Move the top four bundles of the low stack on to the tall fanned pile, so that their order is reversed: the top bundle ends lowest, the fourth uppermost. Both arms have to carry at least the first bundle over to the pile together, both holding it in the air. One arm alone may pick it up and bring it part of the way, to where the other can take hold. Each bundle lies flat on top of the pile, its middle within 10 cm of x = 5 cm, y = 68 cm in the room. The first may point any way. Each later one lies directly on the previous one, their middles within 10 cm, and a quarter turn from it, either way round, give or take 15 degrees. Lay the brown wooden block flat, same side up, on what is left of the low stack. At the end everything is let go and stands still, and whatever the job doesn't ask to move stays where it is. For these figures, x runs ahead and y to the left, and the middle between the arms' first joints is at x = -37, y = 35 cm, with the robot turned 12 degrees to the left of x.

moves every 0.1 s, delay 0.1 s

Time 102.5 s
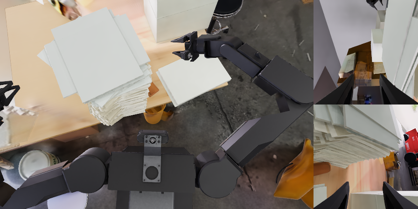C573 R518691369417546531487430570046e611648303 L383664317585500553500600500034e363684218

R512531492488514502500
R509534493487514502506
R507535494487515502500
R505538494487515502506
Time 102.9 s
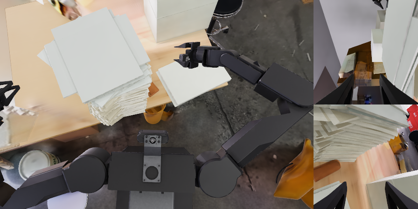C573 R521703368423549541506442581052e613653303 L383664317585500553500600500034e363684218

R503539493488515502505
R500540494488514502507
R498541494487513503505
R497527495492508501500
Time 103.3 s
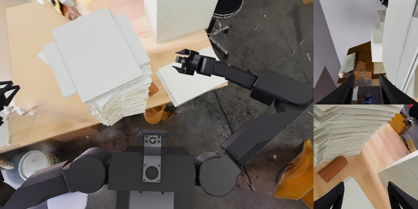C573 R522717369431553549528457586060e613659306 L383664317585500553500600500034e363684218

R494527494492507501505
R491530496491511502500e494522512
R492526494492507501500e496521510
R490529491491506502505
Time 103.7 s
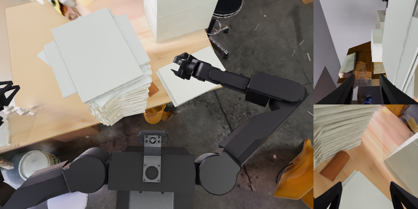C573 R521731368438559552542469586065e611667311 L383664317585500553500600500034e363684218

R492525499492511503500
R491518499494507502500
R491528493491507501500
R494529499490512502500
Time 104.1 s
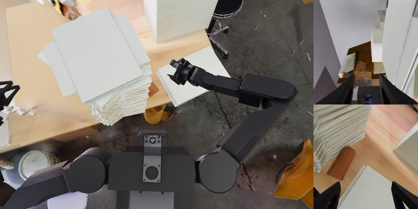C573 R520739369444563554553478582068e608674314 L383664317585500553500600500034e363684218

R492521497493508502500
R491526496493507502509
R494527502492511502509
R491524501493509502505
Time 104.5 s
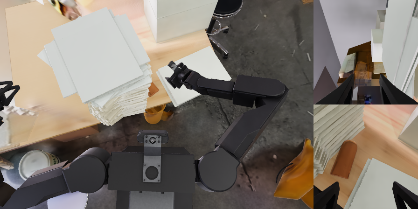C573 R517751368450568554566490574075e604681319 L383664317585500553500600500034e363684218

R489528499494507501508
R490528503495508502508
R487534503494508502505
R491523501496505501500
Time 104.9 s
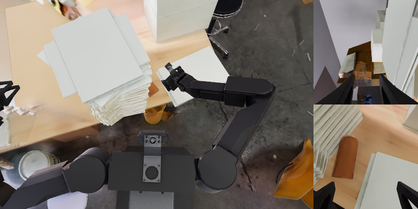C573 R514763368454572552573497568082e599689322 L383664317585500553500600500034e363684218

R489520503498503501509
R487523506500504501509
R483530505499504500505
R486526497497501500500
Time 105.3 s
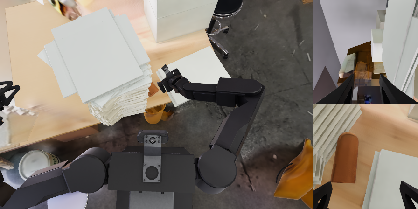C573 R508772369456573553576499566090e593696325 L383664317585500553500600500034e363684218

R491518502499501500509e490518501
R495515506501502500509e493516500
R491515505501501501506
R490514500
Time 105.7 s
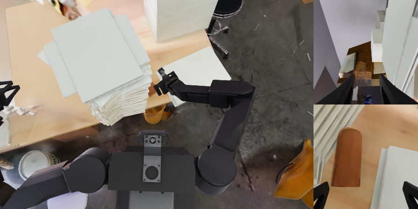C573 R505779369456573552576500565099e588703326 L383664317585500553500600500034e363684218

R494509503
R496507503
R496507502
R495506501
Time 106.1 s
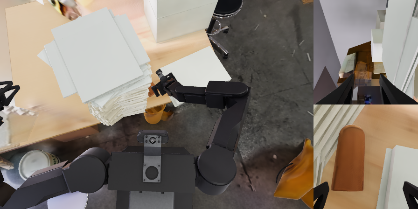C573 R503782370456573552576500564099e585706327 L383664317585500553500600500034e363684218

R495506501
R495506501
R496504501
R498502501
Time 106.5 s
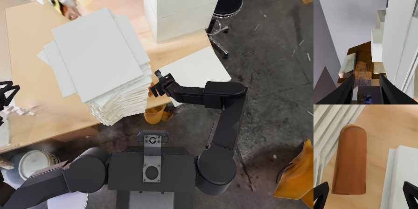C573 R501785370456573552576500564099e583707327 L383664317585500553500600500034e363684218

hold
hold
hold
hold
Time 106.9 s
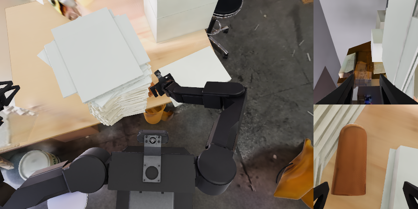C573 R501785370456573552576500565099e582708327 L383664317585500553500600500034e363684218

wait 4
R490509500500499500500
R479518501500498500500
R475524499500497500500
R479523500
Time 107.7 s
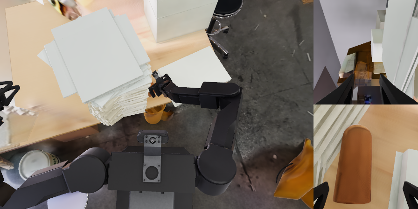C573 R495790371454572552575500566098e577711328 L383664317585500553500600500034e363684218

R488522499
R500500500500500500500
R500500500500500500500
R501494498
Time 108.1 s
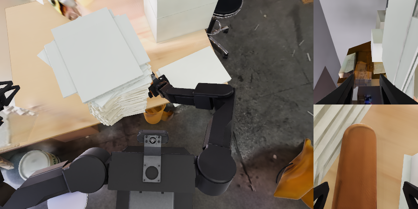C573 R494793372456572553576498565099e574714328 L383664317585500553500600500034e363684218

R500496497
R500496498
R499496498
R500496497
R499496498
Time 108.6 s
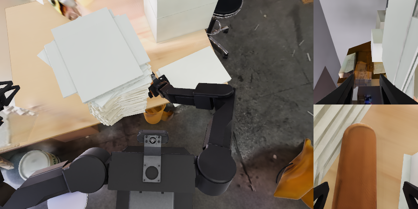C573 R494793372455572553575499566099e574714328 L383664317585500553500600500034e363684218

R499497498
R499498499
R499498499
R501499496
R504500493
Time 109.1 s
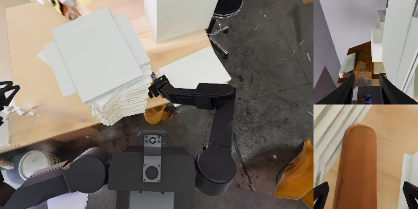C573 R494792371455572553575499566099e576713328 L383664317585500553500600500034e363684218

R508503486499501500496
R511507481
R512511482498502499495
R517517486498504498500
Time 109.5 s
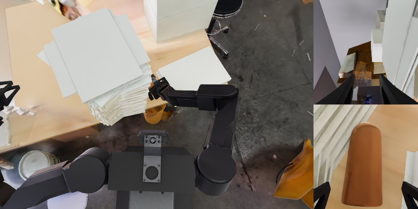C573 R494791366453571552575501567094e578714327 L383664317585500553500600500034e363684218

R517518490499504497500
R514514495499503497500
R512512498499503498500
R513512498500503498500
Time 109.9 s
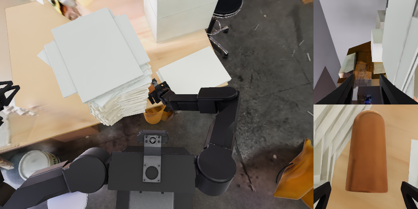C573 R496793362454572552575501566093e579716325 L383664317585500553500600500034e363684218

R514514497500504498500
R514515496499503498500
R514515496499503498500
R515513497500503497500
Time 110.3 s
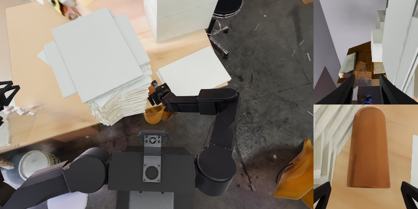C573 R497796360454571553576501564093e579718324 L383664317585500553500600500034e363684218

R513512498500503497500
R511510500499503498500
R511509502500503498500
R511508503500502498500
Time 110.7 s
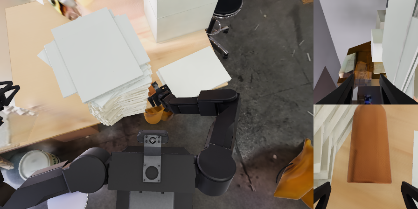C573 R497796359455571553577501564093e579718324 L383664317585500553500600500034e363684218

R510508503499502498500
R511508503500503498500
R509507502
R507506502
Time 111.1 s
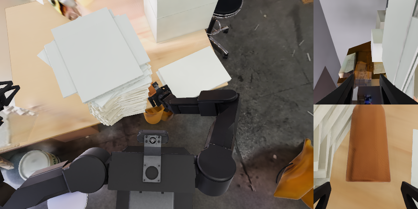C573 R498798359456572553577501563093e580719324 L383664317585500553500600500034e363684218

R504502503
R503500504
R501499502
hold
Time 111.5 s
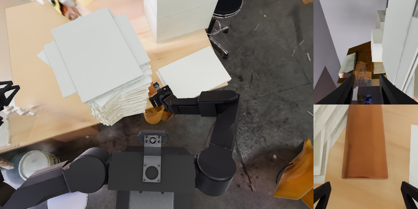C573 R499799359457572554578500563093e580719323 L383664317585500553500600500034e363684218

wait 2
R498503503
R496507505
R495509507
R492509504
R487508500
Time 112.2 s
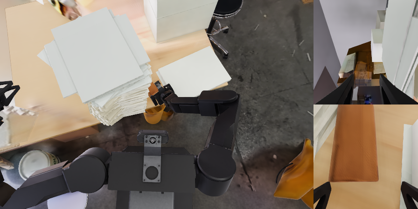C573 R502801363459572555579498561093e580720323 L383664317585500553500600500034e363684218

R485508499
R486507499
R487506499
R488504498
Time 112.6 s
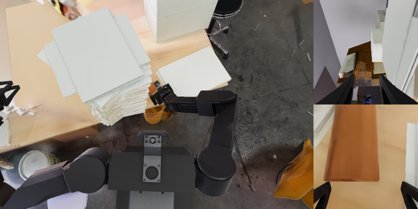C573 R501804364459572555579498561093e578721323 L383664317585500553500600500034e363684218

R488502496
R488501495499498501460
R488500495499498501460
R488499496499499502460
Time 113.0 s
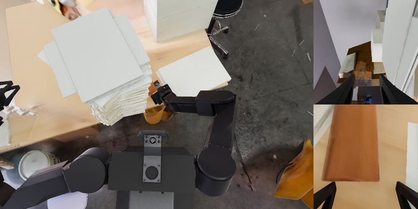C573 R499804364458572555578498562051e577722324 L383664317585500553500600500034e363684218

R491499497499499501460
R496501497499500500460
R498500499499500500473
R498500499499500501493
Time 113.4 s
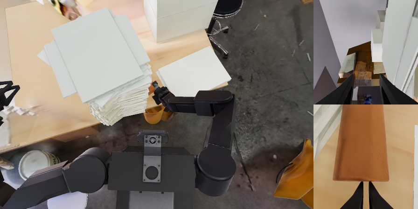C573 R498804363457572554578499563000e576722324 L383664317585500553500600500034e363684218

hold
hold
hold
R502500502
R504500503500502500500
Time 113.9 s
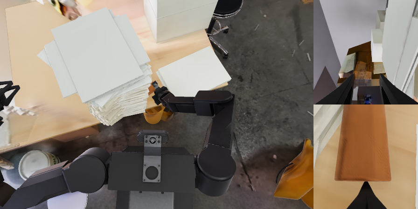C573 R497804363457573554578500562000e576722324 L383664317585500553500600500034e363684218

R506500504500503500500
R506500504500503500500
R507500504500503499500
R508500505501504499500
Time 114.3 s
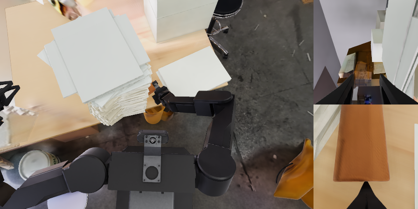C573 R499804364459573555580500560000e576722324 L383664317585500553500600500034e363684218

R506499504
R504500501
R503500501
R503500500
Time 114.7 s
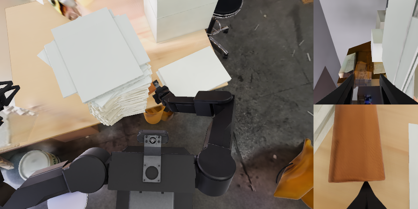C573 R499804365460572556581499559000e576722323 L383664317585500553500600500034e363684218

R503500500
R502500500
hold
R502496499500500500514
R503491498500499500511
R504484498500498500530
R507480498500498500521
R506476505501498500533
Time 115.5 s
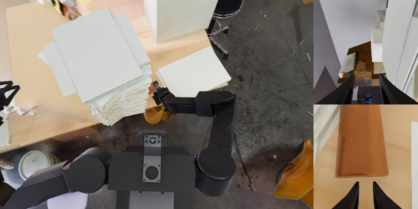C573 R499801363459573555580501560029e577721324 L383664317585500553500600500034e363684218

R503478507501497500522
R495487514501496500527
R489494521501495500516
R488499528502497498522
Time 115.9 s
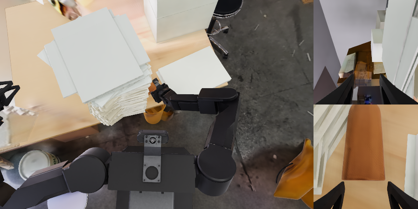C573 R498797365455573552577502564064e578717325 L383664317585500553500600500034e363684218

R485499527502497499514
R484497521502497500508
R494498516
R495497514502499499514
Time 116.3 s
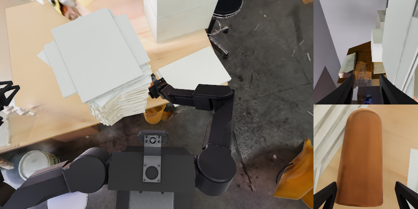C573 R494798372454573551575501566080e573716327 L383664317585500553500600500034e363684218

R492496513501498500514
R490496513501498499508
R491495513
R492494512
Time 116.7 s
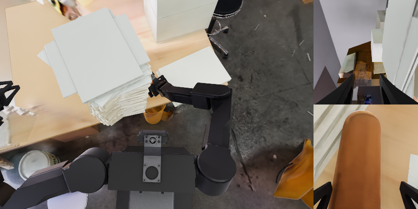C573 R492798375454573550574500568090e570716328 L383664317585500553500600500034e363684218

R492496511502498500500
R492496511
R494495510
R496494507
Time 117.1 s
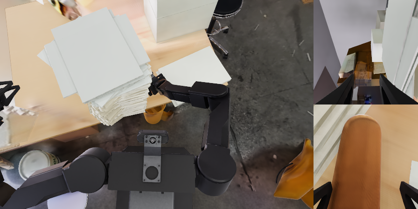C573 R491799377453573549573500568090e569716329 L383664317585500553500600500034e363684218

R497494505
R497494505
R497494505
R497494505
R497496504
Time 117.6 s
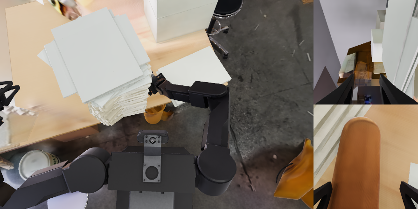C573 R491798378453573550573500568090e568715329 L383664317585500553500600500034e363684218

R497498501
hold
hold
hold
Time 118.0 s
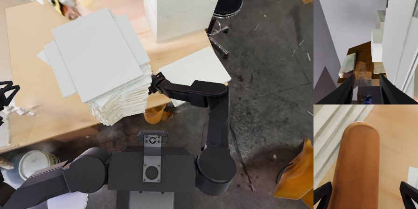C573 R490797378453573550573499569090e567715329 L383664317585500553500600500034e363684218

R498503499
R495506499
R494510499
R493512498
R496515497
R498516495
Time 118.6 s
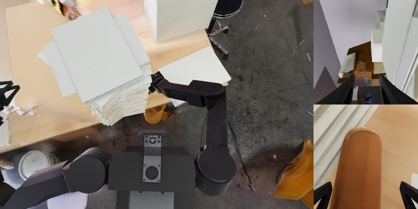C573 R487799380453572551573499569090e565716330 L383664317585500553500600500034e363684218

R500513496
R502511497
R504509499
R506508499
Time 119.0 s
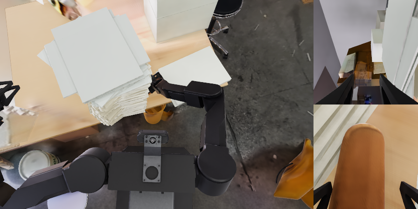C573 R487800380452572551573500569090e563717329 L383664317585500553500600500034e363684218

R508508501
R510508502
R512507503
R511507502
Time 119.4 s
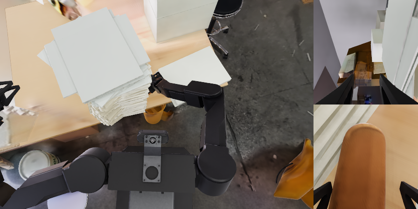C573 R487801380451572550572500570090e563717329 L383664317585500553500600500034e363684218

R509508500
R506508498
R504510496
R503512495
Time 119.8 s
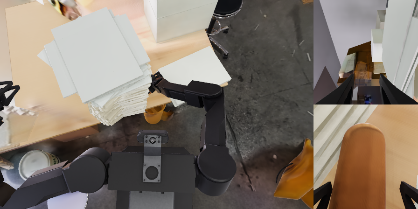C573 R487801381452572550572500569090e563718329 L383664317585500553500600500034e363684218

R502514494
R503513494
R503511495
R502509496
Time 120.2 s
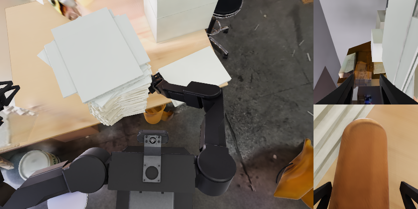C573 R487803380452572551573500569090e562719329 L383664317585500553500600500034e363684218

R502508496
R503508495
R503508495
R503508495
R503507495
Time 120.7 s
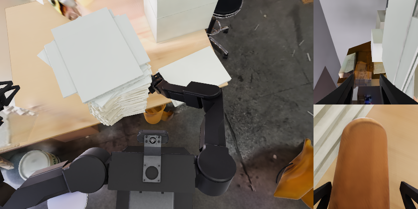C573 R487804380453572551573500569090e562719329 L383664317585500553500600500034e363684218

R502506496
R501502498
R501502499
R501502499
R501502499
R501502499
R501502499
R501502499
R501502499
R501502499
R501502499
R501503498499500500492
R500504497499500500492
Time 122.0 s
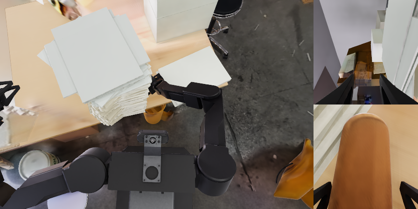C573 R487804379452572550572500569088e562719329 L383664317585500553500600500034e363684218

R500503499500500500460
R502503500500501499460
R503504500500501499460
R503504500500501499460
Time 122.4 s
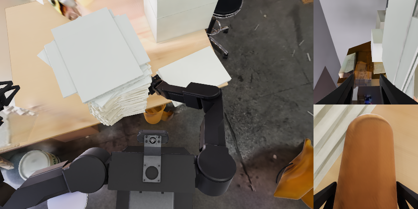C573 R486804379452572550572500569076e562720328 L383664317585500553500600500034e363684218

R503504500499501499460
R505499500
R506495501
R509487502
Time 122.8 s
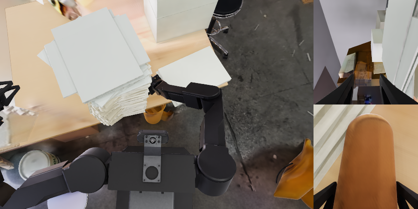C573 R487804379452572550572500569076e563719328 L383664317585500553500600500034e363684218

R511480504
R517470508
R518462514
R518454517503500502490
